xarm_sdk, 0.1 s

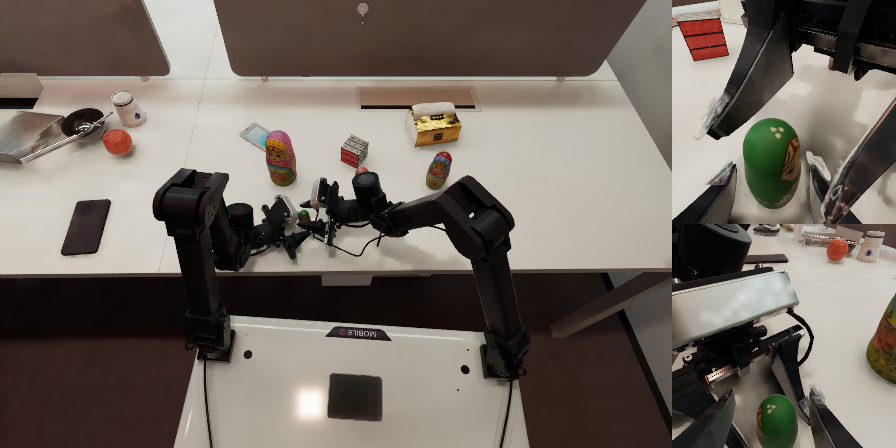R 314 144 59, 4 95 -30, 100 -4 0, 49. L 317 145 9, 53 -79 -32, -83 -56 0, 54. Camera -187 45 866, 51 2 -86, 6 -100 1
right.set_servo_cartesian([313.9, 144.0, 58.6, 179.8, -72.8, 87.9])
right.set_gripper_position(476)
left.set_servo_cartesian([317.0, 144.7, 9.1, 179.4, -71.3, -55.7])
left.set_gripper_position(520)

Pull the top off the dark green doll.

right.set_servo_cartesian([316.1, 144.1, 57.6, 179.9, -73.0, 88.1])
right.set_gripper_position(488)
left.set_servo_cartesian([316.5, 144.1, 9.1, 179.3, -71.5, -55.5])
left.set_gripper_position(526)
